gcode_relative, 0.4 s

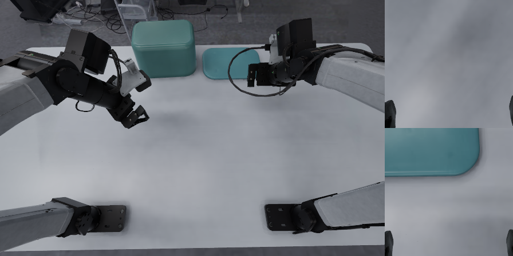R 431 -237 115, 54 0 -84, 0 -100 0, 98. L 308 176 141, 26 -32 -91, -77 -64 0, 97. Camera 53 7 574, 39 0 -92, -1 -100 0

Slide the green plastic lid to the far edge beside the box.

T1 G91 G1 X0.6 Y0.9 Z-0.4 A-0.1 B0.2 C0.2 S98.2
T2 G91 G1 X0.0 Y0.0 Z0.0 A0.0 B0.0 C0.0 S98.2
